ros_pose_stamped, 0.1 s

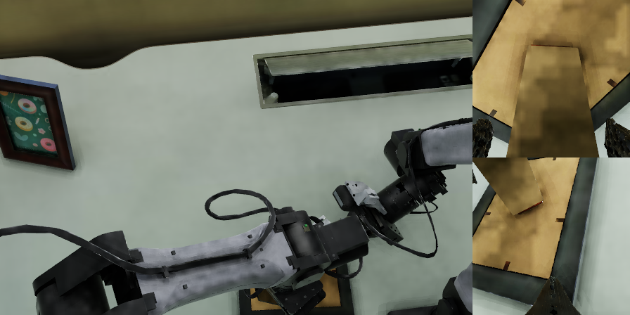R 166 -163 26, -32 78 -54, 94 16 -31, 0. L 97 -39 55, 3 0 -100, -85 -53 -2, 79. Camera -44 51 855, 43 -5 -90, -12 -99 0
right_pose: {position: {x: 0.1663, y: -0.1627, z: 0.0258}, orientation: {x: -0.620, y: -0.623, z: -0.186, w: 0.440}}
right_gripper: {position: 0.0000}
left_pose: {position: {x: 0.0974, y: -0.0390, z: 0.0549}, orientation: {x: -0.875, y: 0.484, z: -0.012, w: 0.006}}
left_gripper: {position: 0.0787}

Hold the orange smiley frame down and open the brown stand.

right_pose: {position: {x: 0.1682, y: -0.1664, z: 0.0202}, orientation: {x: -0.620, y: -0.637, z: -0.179, w: 0.422}}
left_pose: {position: {x: 0.0974, y: -0.0390, z: 0.0549}, orientation: {x: -0.876, y: 0.483, z: -0.012, w: 0.006}}
left_gripper: {position: 0.0726}
